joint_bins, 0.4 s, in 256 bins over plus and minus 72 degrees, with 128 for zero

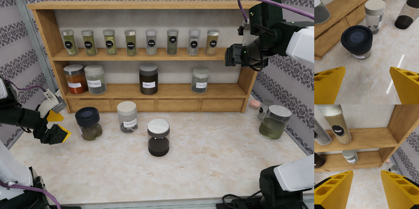R joints 6 66 68 -35 13 8, 356 -296 302, 84 -11 -54, -13 -99 1, 58. L joints 33 79 45 -48 48 84, 261 317 112, 45 -58 -68, -82 -56 -6, 92. Camera -229 12 530, 82 -3 -57, -4 -100 0

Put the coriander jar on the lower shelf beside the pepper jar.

128 128 128 128 128 128 160 125 162 158 105 129 154 255
